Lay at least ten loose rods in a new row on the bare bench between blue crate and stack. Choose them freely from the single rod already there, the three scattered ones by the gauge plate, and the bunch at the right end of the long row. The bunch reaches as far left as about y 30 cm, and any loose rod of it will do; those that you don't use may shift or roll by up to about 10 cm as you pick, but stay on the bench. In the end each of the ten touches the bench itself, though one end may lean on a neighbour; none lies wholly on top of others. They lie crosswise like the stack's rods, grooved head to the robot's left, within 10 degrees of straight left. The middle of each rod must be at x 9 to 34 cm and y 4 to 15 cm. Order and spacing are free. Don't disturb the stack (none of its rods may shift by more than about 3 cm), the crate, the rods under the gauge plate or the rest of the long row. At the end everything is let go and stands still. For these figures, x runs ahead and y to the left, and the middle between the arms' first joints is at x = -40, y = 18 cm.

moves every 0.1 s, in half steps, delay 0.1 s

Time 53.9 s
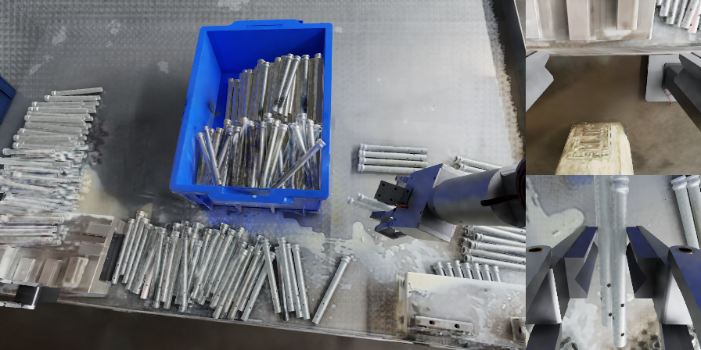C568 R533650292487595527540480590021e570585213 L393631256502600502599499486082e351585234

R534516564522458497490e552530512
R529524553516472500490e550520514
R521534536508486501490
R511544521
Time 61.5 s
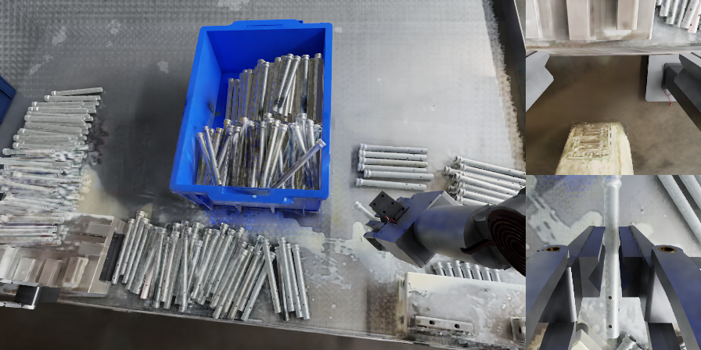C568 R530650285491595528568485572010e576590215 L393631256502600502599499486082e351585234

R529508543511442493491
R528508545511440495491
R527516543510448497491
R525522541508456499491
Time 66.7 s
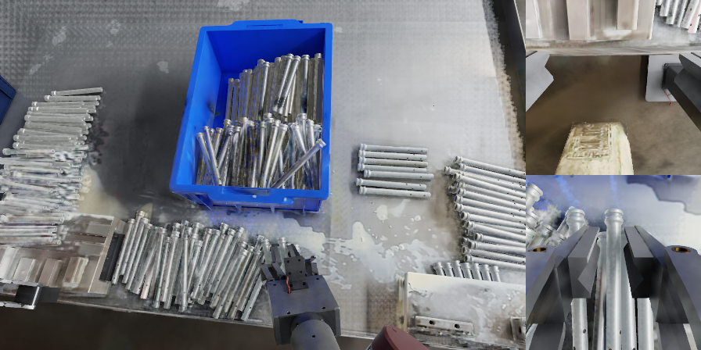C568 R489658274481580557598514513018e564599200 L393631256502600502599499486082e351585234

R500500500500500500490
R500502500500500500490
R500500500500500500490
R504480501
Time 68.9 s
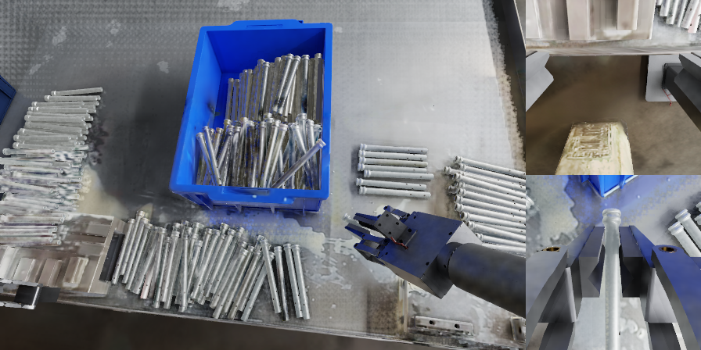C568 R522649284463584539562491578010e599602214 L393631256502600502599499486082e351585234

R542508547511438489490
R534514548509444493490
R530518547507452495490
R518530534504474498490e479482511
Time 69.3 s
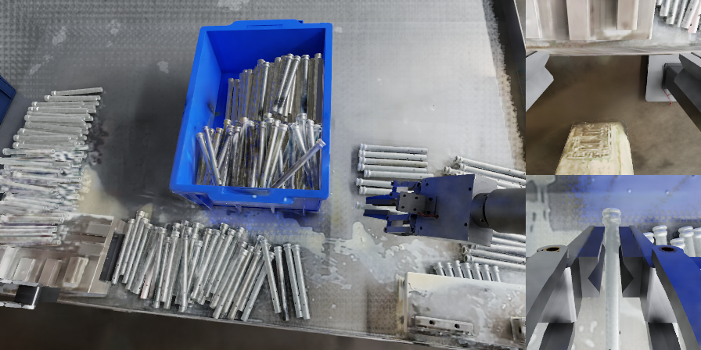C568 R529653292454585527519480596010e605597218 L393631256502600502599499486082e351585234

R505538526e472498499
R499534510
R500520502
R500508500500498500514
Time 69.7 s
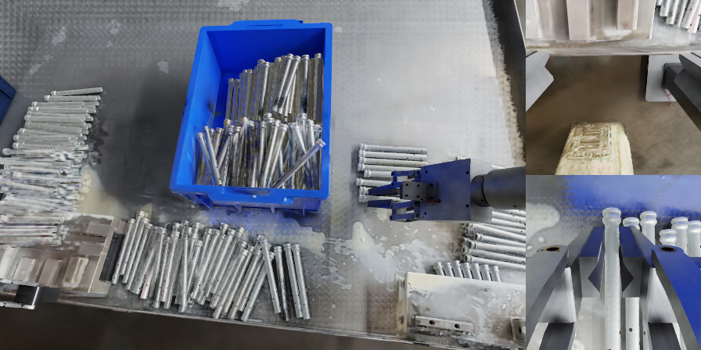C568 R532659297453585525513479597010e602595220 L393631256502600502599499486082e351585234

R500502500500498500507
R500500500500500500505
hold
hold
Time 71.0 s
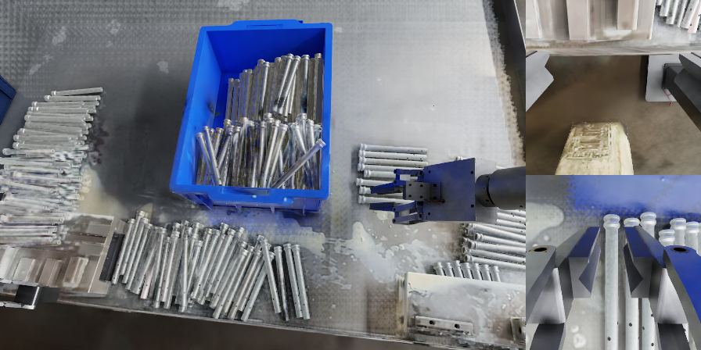C568 R532655296453585524514480597017e603595219 L393631256502600502599499486082e351585234

R511458460490540503509
R491476443485556506509e483546464
R472488433485556506516e457548459
R461500428483558506511
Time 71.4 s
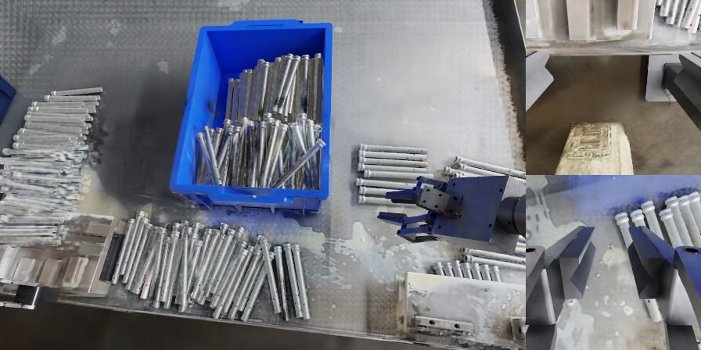C568 R534647290458585531543488590024e605600216 L393631256502600502599499486082e351585234

R447500432483558506515
R434492436483558506510
R415484444485556508512
R397478448485556508508
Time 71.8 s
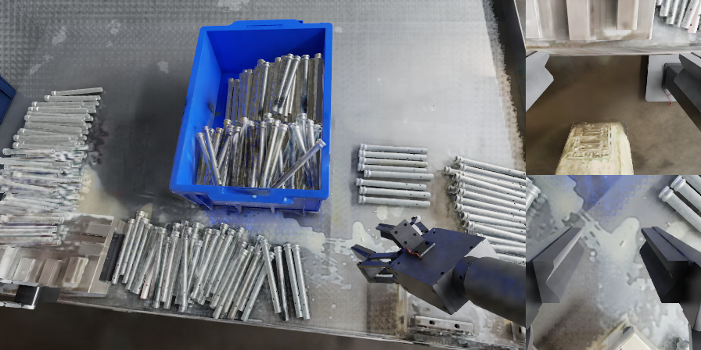C568 R523646274471588536583505555043e589604209 L393631256502600502599499486082e351585234

R386474454485550506509
R384472460487548506506
R414494470492530503505
R445518481496512500500
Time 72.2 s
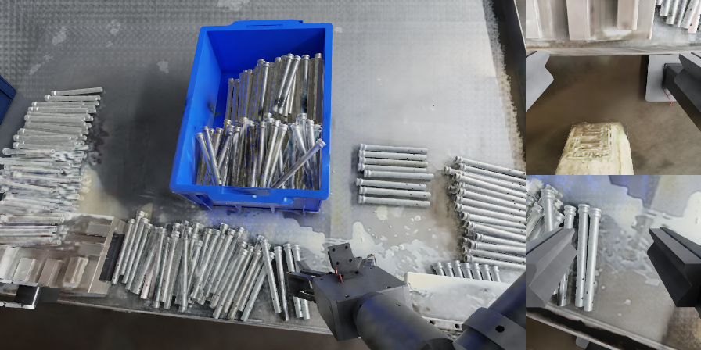C568 R502643266481591536597513519053e567595206 L393631256502600502599499486082e351585234

R475532493498506502500
R488536497
R496522499
R500508498
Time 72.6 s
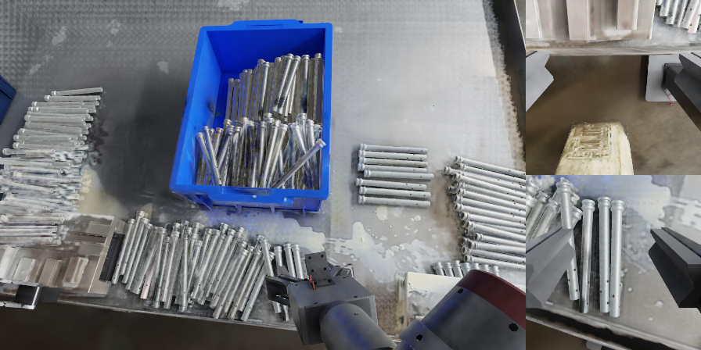C568 R497648265481591536598515514054e562594203 L393631256502600502599499486082e351585234

hold
hold
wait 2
R496518484513502494480
R492538469525504489480
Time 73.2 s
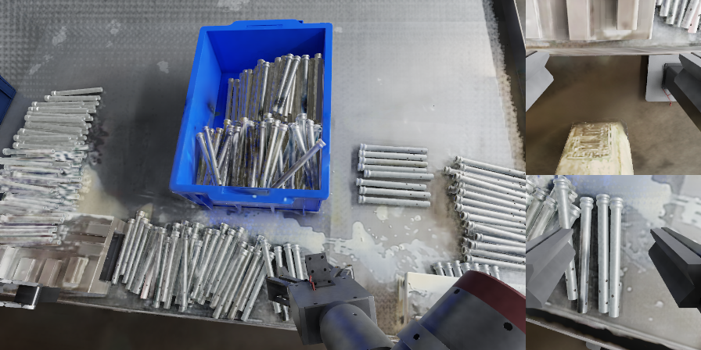C568 R497650265482591538598513513051e563595202 L393631256502600502599499486082e351585234

R492554469519500490480
R496558482511498493492
R497538490
R500518496
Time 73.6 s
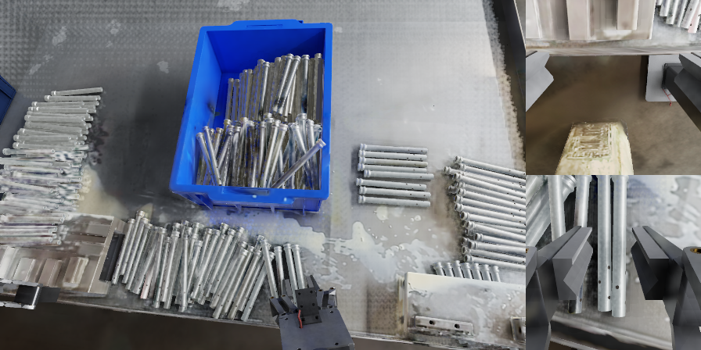C568 R495658260488587549599507514029e564601198 L393631256502600502599499486082e351585234

R500510500
R500510500
R500506500500502500471
R502502498500500500471
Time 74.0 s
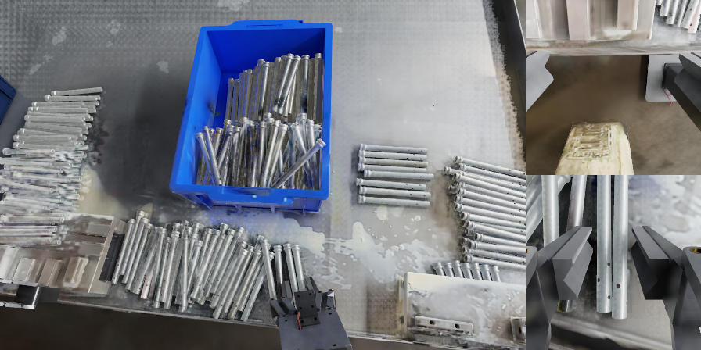C568 R495662259488586549599506514025e564602198 L393631256502600502599499486082e351585234

R500500500500500500479
R502502502500500500479
R500500500500500500479
R502480500
R504460501
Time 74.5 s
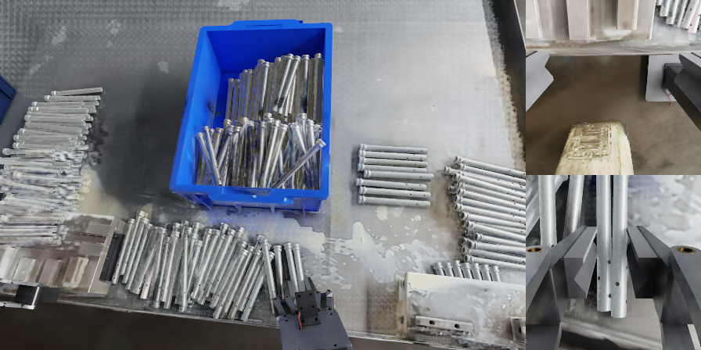C568 R496662259489587549599506513021e565602199 L393631256502600502599499486082e351585234

R509452505
R513450508
R509472507
R502492504e500502496
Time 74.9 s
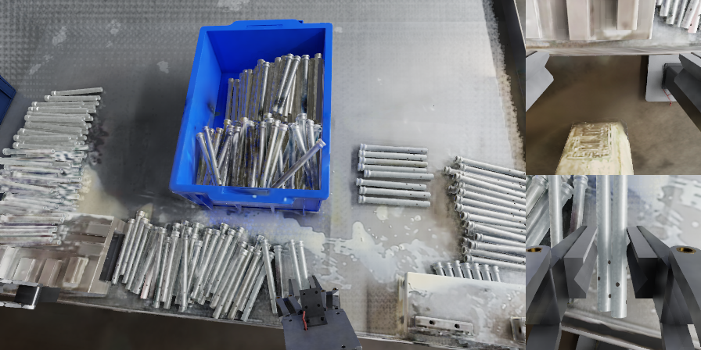C568 R497653260488587548599506513021e565599201 L393631256502600502599499486082e351585234

Re497506492
hold
hold
hold
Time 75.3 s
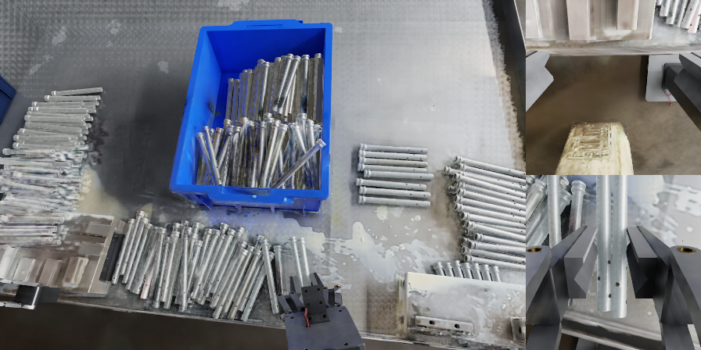C568 R498652261489587549599506513021e564599201 L393631256502600502599499486082e351585234

hold
R521496507500490498490
R542494515502478498490
R587494532501464496490
R620494544501450492490
R627496553503442490490
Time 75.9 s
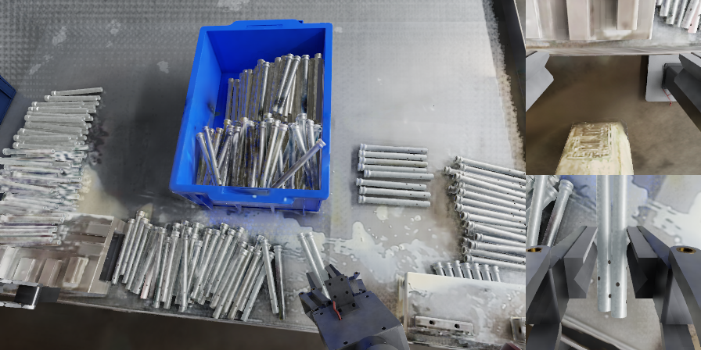C568 R508650264479586546593502537021e579604205 L393631256502600502599499486082e351585234

R622496558505438491490
R602502558507438493490e615502514
R584504558509438493490e588492509
R567510554507438493490
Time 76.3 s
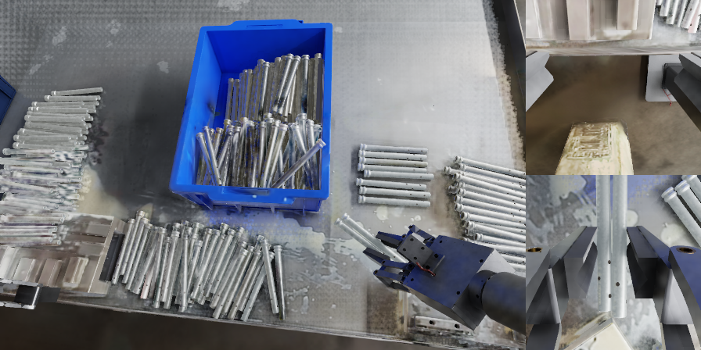C568 R528649274467586538567493574021e603606211 L393631256502600502599499486082e351585234

R555508552507436495490
R545510553508446499490
R538518550506454501490
R524530535502474500490e487488510
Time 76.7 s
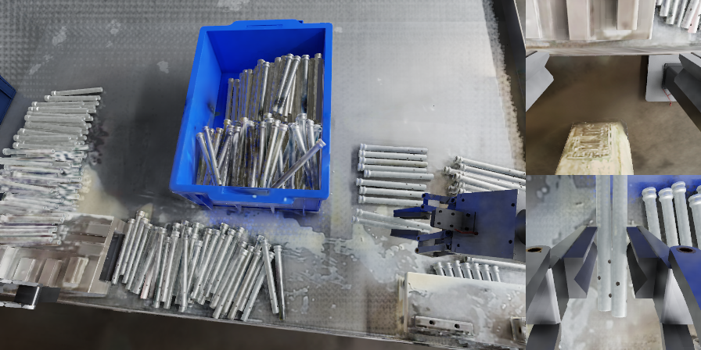C568 R540653284454586522519485597021e614600216 L393631256502600502599499486082e351585234

R509538527500494500490e476502499
R499534510
R498520502
R500510500500500500514
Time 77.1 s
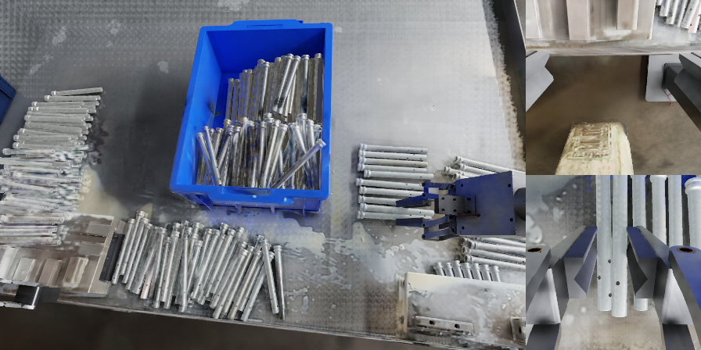C568 R543659290453586520512484598021e612599217 L393631256502600502599499486082e351585234

R500502500500500500507
R500500500500500500505
hold
hold
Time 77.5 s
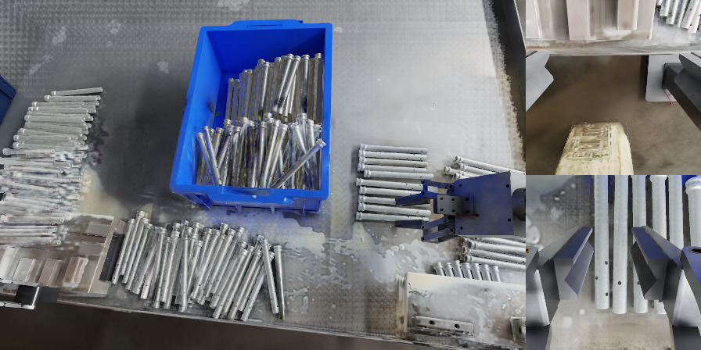C568 R543660290453586520512484598028e612599217 L393631256502600502599499486082e351585234

hold
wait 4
R506486497
R513472494
R529448488
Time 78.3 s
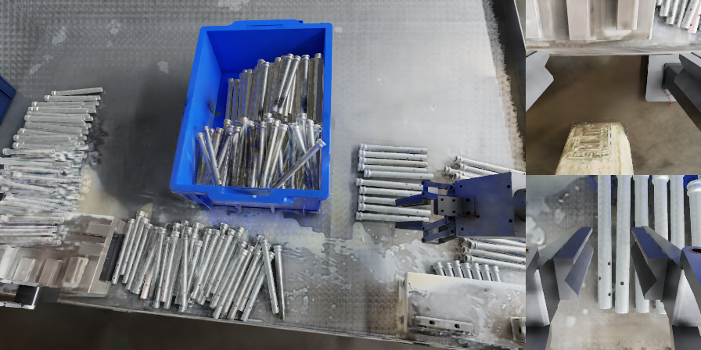C568 R542659289453586519512484598028e612599217 L393631256502600502599499486082e351585234

R540430481
R557426459500500500509
R571426437500500500509e553514475
R560446448502500500510e537516475
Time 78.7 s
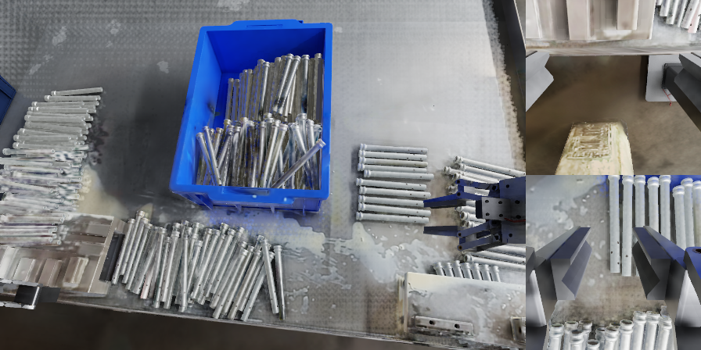C568 R552643282452586519511484598033e620597216 L393631256502600502599499486082e351585234

R544470462500502500506
R522488479
R507498495
hold
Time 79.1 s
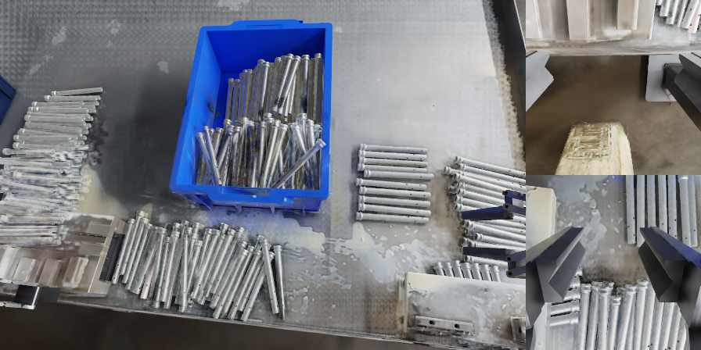C568 R560637275452586520512484598040e626599213 L393631256502600502599499486082e351585234

hold
hold
hold
hold
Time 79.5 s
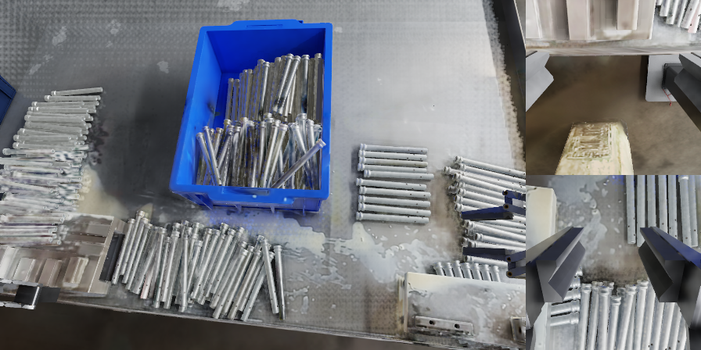C568 R560637275452586520512484598040e626599213 L393631256502600502599499486082e351585234

hold
hold
hold
hold
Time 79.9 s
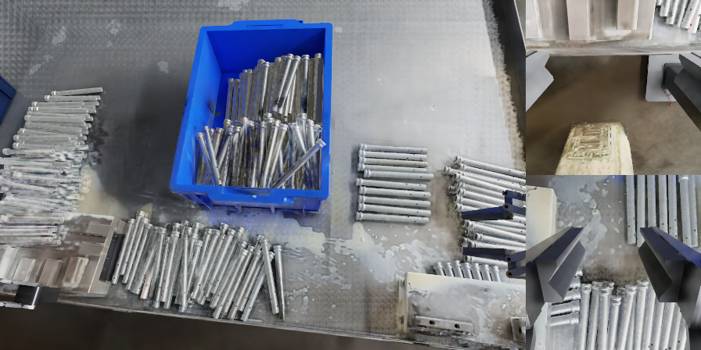C568 R559637275452586520512484598040e626599213 L393631256502600502599499486082e351585234

hold
hold
hold
hold
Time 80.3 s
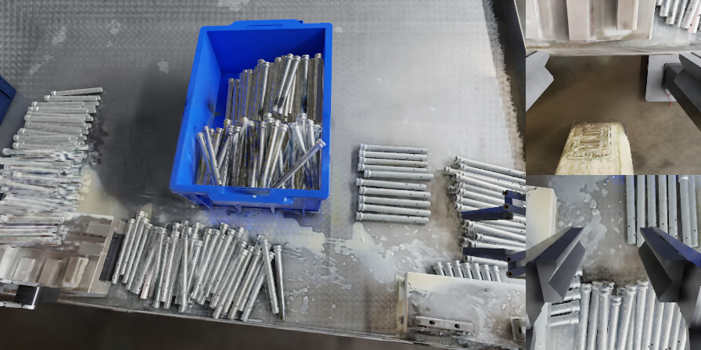C568 R559637275452586520512484598040e626599213 L393631256502600502599499486082e351585234

done
